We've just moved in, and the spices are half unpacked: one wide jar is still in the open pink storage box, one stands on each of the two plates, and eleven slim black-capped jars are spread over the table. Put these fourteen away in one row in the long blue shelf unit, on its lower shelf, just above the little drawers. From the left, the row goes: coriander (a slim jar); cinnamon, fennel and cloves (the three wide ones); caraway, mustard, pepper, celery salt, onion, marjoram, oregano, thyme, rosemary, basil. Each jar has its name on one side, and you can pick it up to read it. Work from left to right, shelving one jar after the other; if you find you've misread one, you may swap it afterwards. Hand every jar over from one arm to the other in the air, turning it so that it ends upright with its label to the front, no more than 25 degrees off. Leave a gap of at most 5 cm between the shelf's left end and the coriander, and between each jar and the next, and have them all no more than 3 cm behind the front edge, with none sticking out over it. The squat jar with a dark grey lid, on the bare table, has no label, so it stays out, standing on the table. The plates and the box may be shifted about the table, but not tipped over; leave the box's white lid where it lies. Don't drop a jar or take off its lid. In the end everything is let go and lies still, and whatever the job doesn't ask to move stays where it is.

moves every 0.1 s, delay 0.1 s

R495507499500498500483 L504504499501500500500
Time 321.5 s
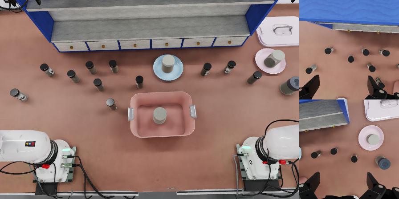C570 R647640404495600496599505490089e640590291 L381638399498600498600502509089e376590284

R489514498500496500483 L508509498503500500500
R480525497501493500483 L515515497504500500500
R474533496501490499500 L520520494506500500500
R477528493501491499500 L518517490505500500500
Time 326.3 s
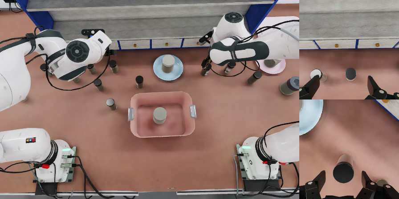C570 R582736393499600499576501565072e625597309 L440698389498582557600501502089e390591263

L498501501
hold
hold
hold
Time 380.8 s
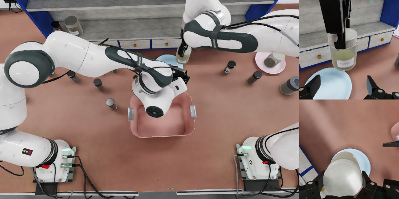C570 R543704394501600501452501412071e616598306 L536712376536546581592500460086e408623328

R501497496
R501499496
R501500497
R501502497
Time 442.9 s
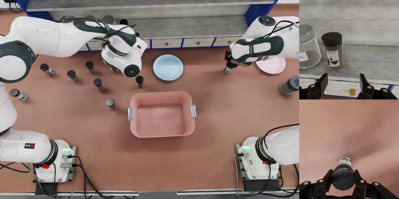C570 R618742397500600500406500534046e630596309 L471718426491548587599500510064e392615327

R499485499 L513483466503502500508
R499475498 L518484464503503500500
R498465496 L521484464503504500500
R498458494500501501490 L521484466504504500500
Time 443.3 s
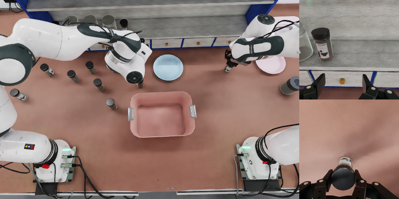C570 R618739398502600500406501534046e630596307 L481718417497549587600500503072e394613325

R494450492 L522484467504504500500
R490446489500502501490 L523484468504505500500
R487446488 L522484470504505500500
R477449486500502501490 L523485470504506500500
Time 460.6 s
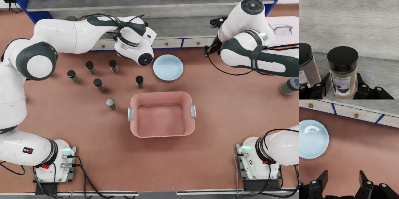C570 R575700386496598517598500521063e634589279 L479722445484546588598500518063e401629336

R487499501501517500500 L494493497
R488498501502517500500 L494486496
R488498502504516499500 L494482492
R487498502505516499500 L494479488
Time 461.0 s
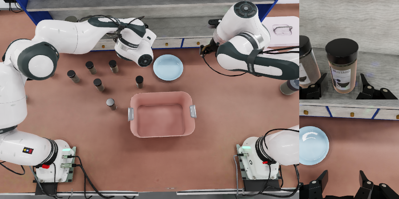C570 R571700385499598520600500504063e633589279 L479724445484546587598500518063e401630336

R486498502507515499500 L495477483
R486498502509514500500 L494476479
R487498502510513499500 L493476476
R489499501511512499500 L491476474
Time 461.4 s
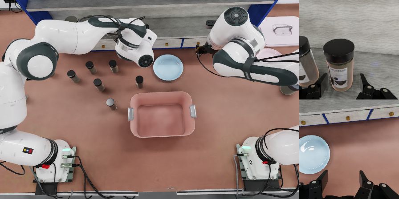C570 R567699385503596528599500490063e631589278 L481722443486546587599500516063e401629335

R491501499513511498500 L490477472
R492502498514510498500 L488477470501497500500
R493502498514508498500 L487477465501496500500
R493501497514507497500 L486476460501495500500
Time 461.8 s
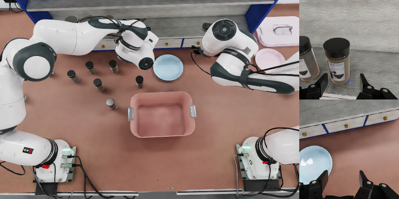C570 R563699385509591541598500479063e630590277 L483721438487547588599500514063e401626333

R495499498514506497500 L479473453499492500500
R496499498514506497500 L473470447497489499500
R498499499511504498500 L471470452497489499500
R500500499510504497500 L464469453496486499509
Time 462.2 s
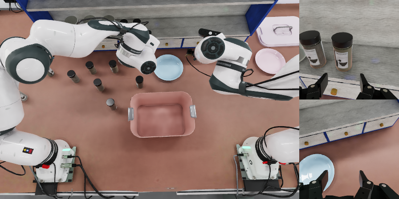C570 R560698384514584553597500474063e628590276 L483718427483551585598500520063e401621329

R501499500510503497500 L456471453495484499509
R501500500510503496500 L452474453493483498508
R500500499510503496500 L449474452493482498500
R500501499510503496500 L448474452493481498500
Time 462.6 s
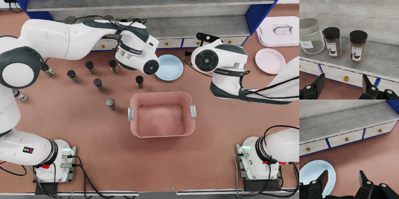C570 R559698384517577561596501473063e627590276 L476713416474558577595499533072e399614323

R500501499510503496500 L448474452493482498500
R500501499510503496500 L449475451493481497500
R500501500511503496500 L448476450493481497500
R500500500510503496500 L449478453494482498500
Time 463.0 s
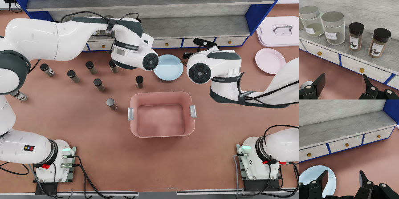C570 R558698383520570569596501471063e625590276 L468709405465568565588499548072e395607317

R499500501511502495500 L448480453494481497500
R498500501512502495500 L447482452493479496500
R498500502510502496500 L453485459495482497500
R496500502511502496500 L452488460495481496500e490474450
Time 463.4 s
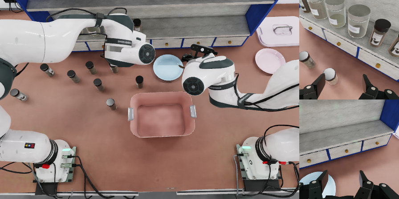C570 R557697383523561576595500470063e624590278 L461707396461575553580499560072e392602310

R496499503513502495500 L452492457493479494500
R494498503514501495500 L451496457492477492500
R492500502515501495500 L449497460493476491500
R491500501515501495500 L449500464493476490500
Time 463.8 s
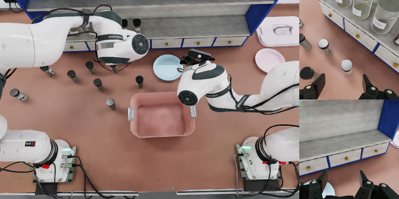C570 R557697383526549583595500470063e622591282 L453707386459583537567500574072e390597302

R490500500515501495500 L451504466493477490500
R491501500510501496500 L453508469494477489500
R493502500505501498500 L454511471494477489500
R496501501 L456514473495477488500
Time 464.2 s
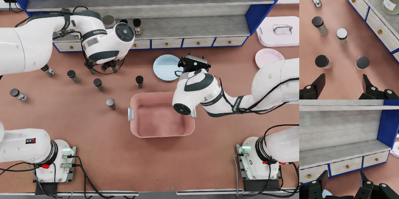C570 R555697383528536589595500470063e619592288 L444710378466593518546500589072e388593293

R498498502 L457516475495478488500
R499497501 L459518477496478487500
R500497501 L459520477497477487500
L460523477498477487500
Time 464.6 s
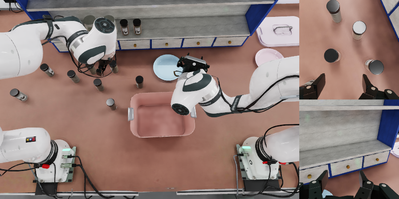C570 R555697383529535589595500469063e618593290 L437717373480598505526501597072e387592288

L460526477499477487500
L463527478500480488500
L466526480501483491500
L469522482501486494500
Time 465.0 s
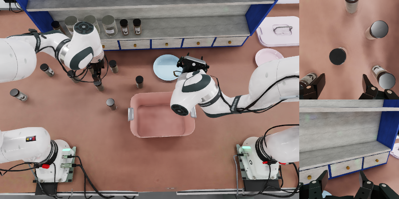C570 R554697383529535589595500469063e618593290 L431726370495600500507500600072e386591285

L473517484501488496500
L478513486501491498500
L481511488501494499500
L483510489500495500500
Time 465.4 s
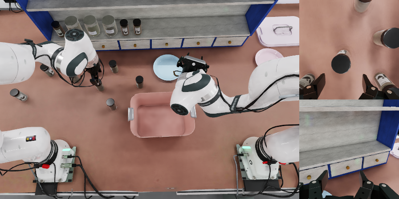C570 R554697383529535589595500469063e618593291 L428731368500600501500499600072e385591286

L485510490500496500500
L486511491500495500500
L487512491499495500500
L487512491499495500500
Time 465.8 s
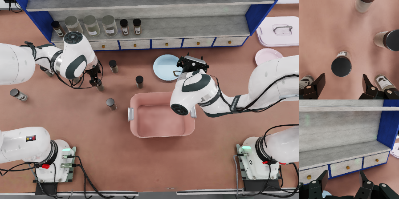C570 R554697383529535589595500469063e618593291 L428733368501600501499499600072e385591286

L487509491499496501500
L486507492499496501500
L486504492500496502500
L486503493500496502500
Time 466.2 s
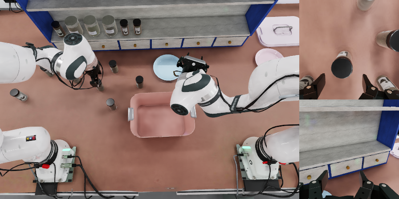C570 R554697383529535589595500469063e618593291 L428735367502600500499500600072e384592288

L486503493500496502500
L486503492500496502500
L487502493500496502500
L490500495501497502500
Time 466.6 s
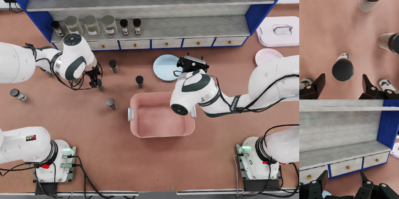C570 R554697383529535589595500469063e618593291 L426736367501600500497500600072e384592288

L494497497
L497495498
L498495499
L499496499
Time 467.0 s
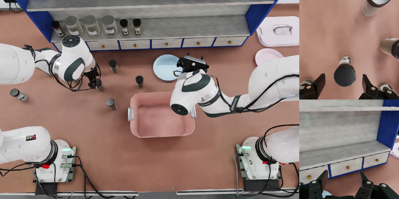C570 R554697383529535589595500469063e618593291 L424736366500600500495500600072e384592287

L500498499
hold
hold
hold
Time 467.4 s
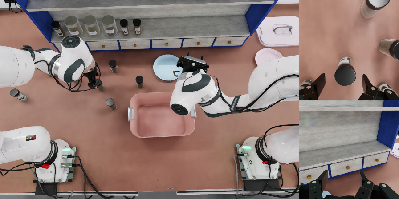C570 R554697383529535589595500469063e618593291 L424735366499600502495498600072e385591285

hold
R496501499500499500509 L501507500
R492501499500498500509 L501514501498500499500
R484503499500496500509 L502518501
R478504499499495500500 L503521503
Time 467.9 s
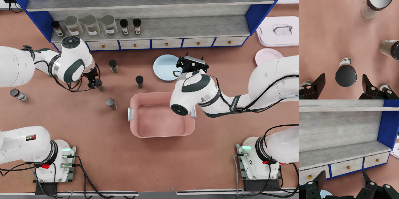C570 R553696383528534590595500470072e618593291 L423736365499600501494499600072e385591286

R470508499499493500500 L505521504
R464511499498492500500 L506519504498501498500
R458514499497490500500 L506515504498501498500
R454516500496490500500 L505511505
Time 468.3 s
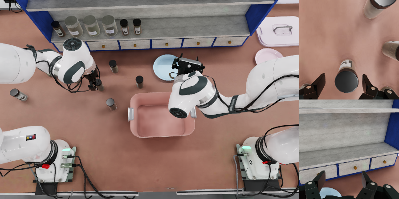C570 R545696382521533592598501478072e616594293 L423740364499600500495500600072e384592290

R451516500496489500500 L505507507
R449516500495489500500 L505505508
R449517500495488499500 L505505508
R449516501495488499500 L505505507
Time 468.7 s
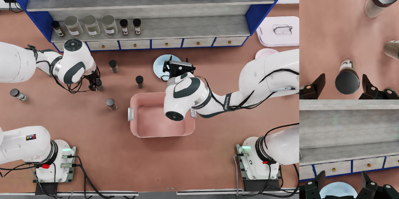C570 R531699381510535593599502489072e613597299 L424741365499600500495500600072e383593292

R449516501495488498500 L504505505
R449516502496488497500 L503504503
R449515502496488497500 L502502501500500499460
R449516501496488497500 L501499500500500500460
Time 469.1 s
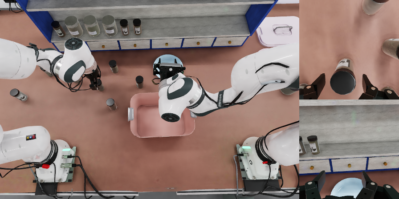C570 R517701380498536593600503501072e610600304 L425742366501600499495501600071e382593295

R449516501495488497500 L500498499501500500460
R449515502496487497500 L499497499501500501460
R448515502496487497500 L499491498501508501460
R448515502496487497500 L499485498501516501460
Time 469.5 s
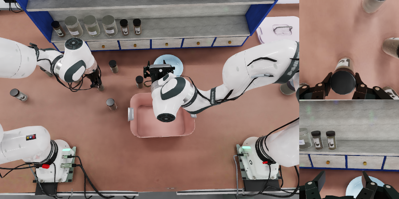C570 R503704379487539591599502513072e605604310 L425743367501600499496501600046e382593295

R448515502496488497500 L499479498501523501460
R448514502497488497500 L498473497501527501490
R447514502497488497500 L497470496500528501490
R447514502497487497500 L496468495500528501490
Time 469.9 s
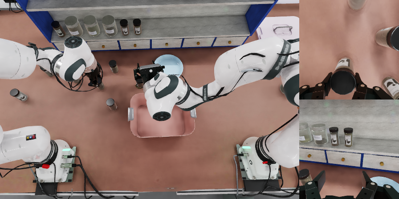C570 R489707378476540588597502525072e601609314 L425739368501600500520500598046e383593292

R448514502497487497500 L497468494500528501490
R449514502497488497500 L498469493500528501490
R453513503497489497500 L500470492500528501490
R455512502498489497500 L501470492499529500490
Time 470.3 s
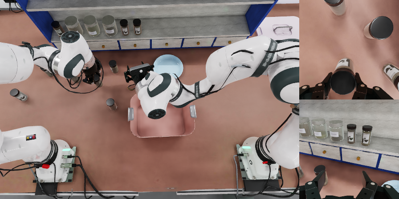C570 R476709377467543584593502536072e597614318 L424732368500600500547500589046e385591285

R458511503498490497500 L501470492499529500490
R462510503498491497500 L501470493499528499490
R466508503498492498500 L501471493499528499490
R469507503499493498500 L502472493499528499490
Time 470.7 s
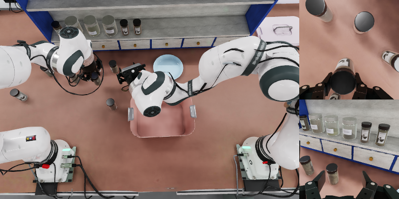C570 R467712376461544581590501543072e594619321 L424726368499600500567501574046e386591280

R478505504499495498500 L503473493499528499490
R485504504500496498500 L504474493499529498490
R490502504500497499500 L505476493498529498490
R492501504 L506477493498529498490
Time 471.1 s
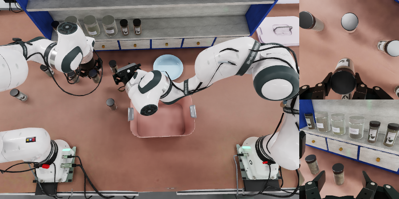C570 R462713376458545579589501546072e591622322 L424720369498600501587502549046e386590275

R493501504 L507478494498528498490
R494501503 L507479495498528498490
R495501503 L507481495498529498490
R496502502 L507482496498529498490
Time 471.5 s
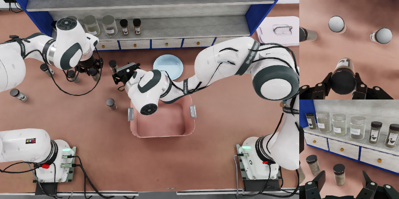C570 R461713377458545579588500547072e591623322 L425716369498600501597502523046e386590273

R498501501 L508484496498529498490
L508485497499529499490
L508486497499530499490
L508487498499530499490
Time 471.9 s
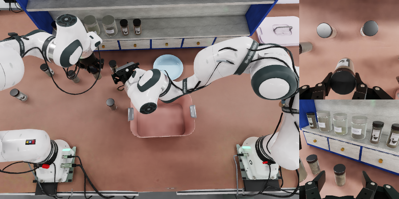C570 R460713377457545578588500548072e591624323 L428713370499600501600501495046e385590273

L507489499498529500490
L507491500498529500490
L506493499498522500490
L507495500498522500490
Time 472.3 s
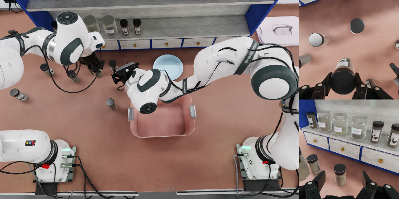C570 R460713377457545578588500548072e591624323 L429711371499600502595501470046e385590273

L508497501498524500490
L507498501498520500490
L506499500497514500490
L504499499497508500490
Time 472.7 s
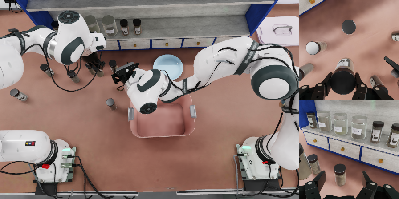C570 R460713377457545578588500548072e591624323 L430710372499600502589502454046e385590274

L503499498497506500490
L503499497497505500490
L503499497497504500490
L503499498498503500490
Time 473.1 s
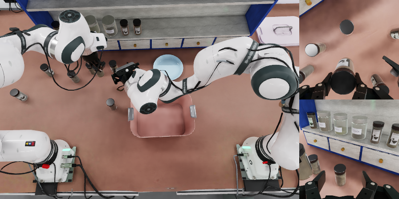C570 R460713377457545578588500548072e591624323 L431710372499600501587501451046e385590275

L502499499
hold
hold
hold
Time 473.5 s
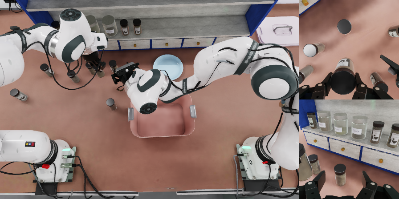C570 R460713377457545578588500548072e591624323 L431710372499600500587501450046e385590275

L502500501500508500490
L505499504500516500490
L507498506500522500490
L508498507500525500490
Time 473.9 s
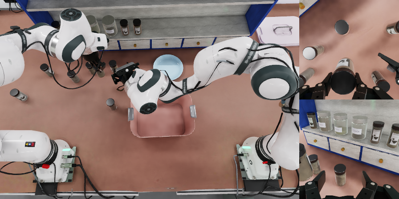C570 R460713377457545578588500548072e591624323 L432710372499600500579501439046e385590276

L509499507500526500490
L509499507500526500490
L509499507500527500490
L509499508500527500490
